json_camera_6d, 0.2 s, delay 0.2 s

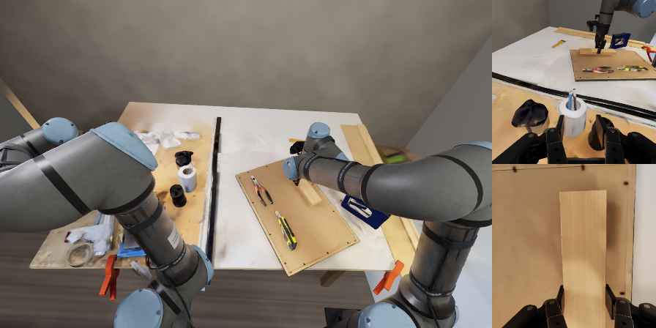R 257 81 1074, -3 66 75, 91 -29 29, 53. L -378 -27 905, 80 21 56, 30 67 -68, 46. Camera 899, 3 -66 -75
{"right": {"position": [0.257, 0.081, 1.074], "rotation": [-0.405, -0.696, 0.593, 0.914, -0.288, 0.286], "gripper": 0.053}, "left": {"position": [-0.378, -0.027, 0.905], "rotation": [0.523, -0.712, -0.469, 0.300, 0.669, -0.680], "gripper": 0.046}}

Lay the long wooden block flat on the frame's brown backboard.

{"right": {"position": [0.260, 0.080, 1.077], "rotation": [-0.405, -0.695, 0.595, 0.914, -0.288, 0.286], "gripper": 0.012}, "left": {"position": [-0.378, -0.027, 0.905], "rotation": [0.523, -0.712, -0.469, 0.300, 0.669, -0.680], "gripper": 0.046}}
